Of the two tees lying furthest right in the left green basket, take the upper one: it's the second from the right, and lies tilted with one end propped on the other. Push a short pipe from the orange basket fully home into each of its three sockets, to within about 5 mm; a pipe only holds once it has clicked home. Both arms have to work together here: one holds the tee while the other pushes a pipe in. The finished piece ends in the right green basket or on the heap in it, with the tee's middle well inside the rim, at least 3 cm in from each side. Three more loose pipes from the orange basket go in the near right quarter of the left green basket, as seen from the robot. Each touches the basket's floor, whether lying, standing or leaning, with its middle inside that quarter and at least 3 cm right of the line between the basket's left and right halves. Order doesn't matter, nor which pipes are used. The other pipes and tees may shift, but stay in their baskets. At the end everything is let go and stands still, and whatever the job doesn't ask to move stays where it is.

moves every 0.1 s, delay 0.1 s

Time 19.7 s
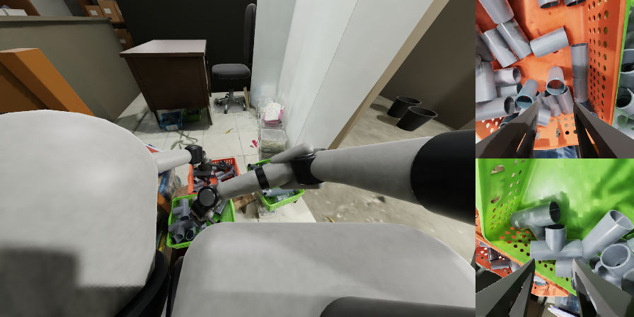C546 R465652319502589546431535437045e541563307 L457652361501600501499501400042e423555293

hold
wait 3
R501505501 L500502499
R501511503500500499500 L500505499
R502514504 L501507499
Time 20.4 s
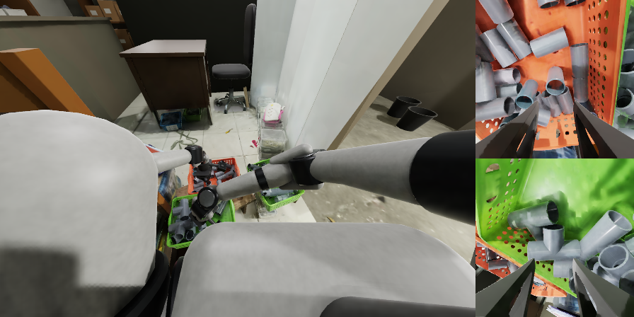C546 R465654319502589546431535436045e541564307 L457652360501600501499501400042e423555293

R501513504 L501507499
R501513503 L501506500
R501508502 L500503500
R500508503 L500507501
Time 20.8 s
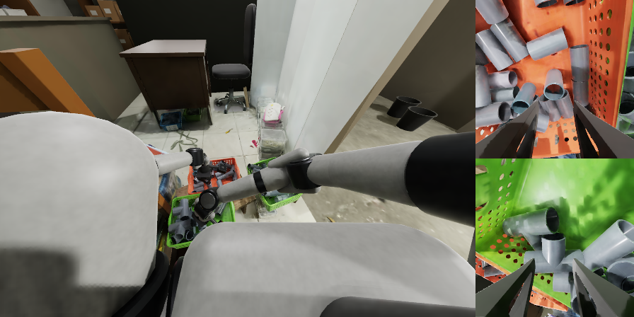C546 R466659321503589546431535436045e540566306 L457655360501600501499501400042e424557293

R498510505 L500512501
R500507503 L501510499
R500507502 L502509499
R499509505 L500510501
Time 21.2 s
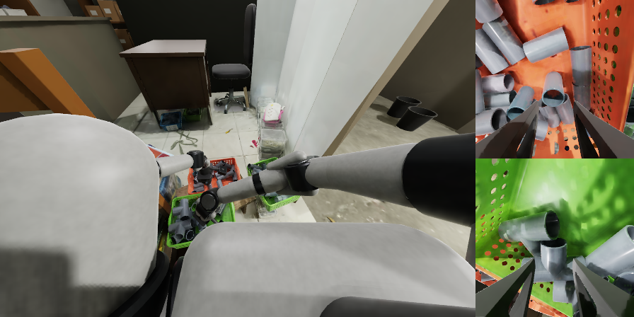C546 R466663323503589546431535436045e538568305 L457659360501600501499501400042e425559293

R501511506 L500512501
R501510504 L501513498
R499509503 L501511500
R499509504 L501510501
